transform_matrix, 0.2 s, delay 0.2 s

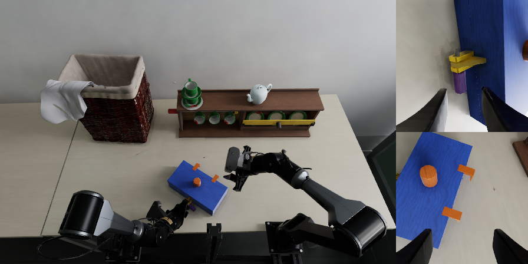R 210 -102 186, 30 53 -79, 93 -34 13, 56. L 99 76 67, 56 -38 -74, 53 -52 67, 32. Camera -158 4 998, 55 0 -83, -3 -100 -3
right matrix: 0.204 0.930 0.304 0.210 0.776 -0.343 0.529 -0.102 0.597 0.128 -0.792 0.186; gripper: 0.056
left matrix: 0.637 0.531 0.559 0.099 0.766 -0.518 -0.381 0.076 0.087 0.671 -0.736 0.067; gripper: 0.032

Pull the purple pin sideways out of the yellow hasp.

right matrix: -0.128 0.992 -0.013 0.208 0.910 0.123 0.395 -0.015 0.393 0.039 -0.919 0.157; gripper: 0.052
left matrix: 0.594 0.614 0.520 0.094 0.805 -0.453 -0.384 0.069 0.000 0.646 -0.763 0.061
